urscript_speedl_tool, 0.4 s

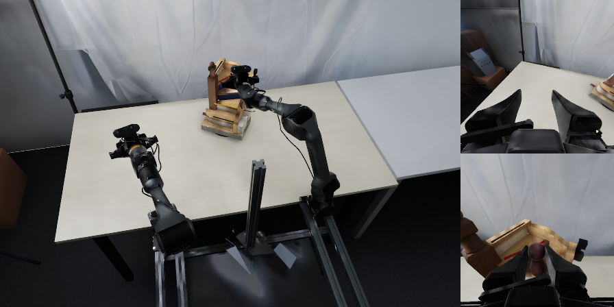R 26 885 1154, -24 22 95, 97 1 24, 30. L -356 861 755, -44 43 79, 88 1 48, 53. Camera 1146, 0 78 63, 100 0 0

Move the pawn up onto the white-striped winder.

speedl(in_tool([-0.007, 0.013, 0.018, 0.00, 0.00, -0.01]), a=5) # right
rq_move(210) # right
speedl(in_tool([0.000, 0.000, 0.000, 0.00, 0.00, 0.00]), a=5) # left
rq_move(115) # left
